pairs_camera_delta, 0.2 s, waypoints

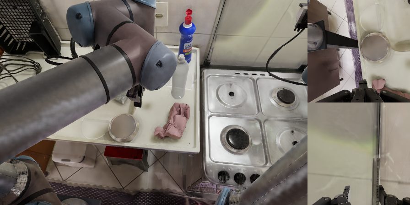R 522 -359 653, 11 -72 68, -3 -69 -72, 52. L -49 2 609, -5 76 64, 25 -61 75, 0. Camera 835, -5 -48 -88

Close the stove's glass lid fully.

R: position x=-2 y=-3 z=-15 rotation rx=-11.4 ry=-0.9 rz=+1.2 grip=-14 | L: position x=+0 y=+0 z=+0
